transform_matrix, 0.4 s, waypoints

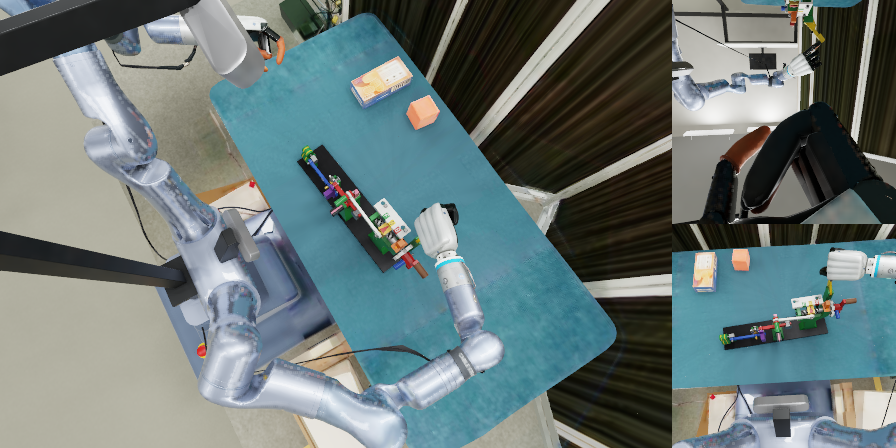R 517 -184 277, 34 5 -94, -12 99 1, 24, tips -36 94 113, -58 115 139, -43 77 79, -57 76 66, -73 78 56. L 332 305 402, 11 -99 -3, 99 11 1, 26, tips 13 94 119, 35 123 141, 30 83 80, 44 81 69, 59 84 56. Camera 197 -224 1051, 12 20 -97, 87 -50 0
right matrix: -0.932 -0.115 0.342 0.517 -0.104 0.993 0.052 -0.184 -0.346 0.013 -0.938 0.277; gripper: 0.024; thumb: -0.036 0.094 0.113; index: -0.058 0.115 0.139; middle: -0.043 0.077 0.079; ring: -0.057 0.076 0.066; little: -0.073 0.078 0.056
left matrix: 0.003 0.994 0.107 0.332 0.029 0.107 -0.994 0.305 -1.000 0.006 -0.028 0.402; gripper: 0.026; thumb: 0.013 0.094 0.119; index: 0.035 0.123 0.141; middle: 0.030 0.083 0.080; ring: 0.044 0.081 0.069; little: 0.059 0.084 0.056

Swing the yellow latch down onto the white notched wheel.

right matrix: -0.933 -0.116 0.342 0.522 -0.106 0.993 0.047 -0.184 -0.345 0.008 -0.939 0.265; gripper: 0.030
left matrix: 0.003 0.994 0.105 0.332 0.029 0.105 -0.994 0.305 -1.000 0.006 -0.028 0.402; gripper: 0.028; thumb: 0.013 0.095 0.118; index: 0.035 0.122 0.141
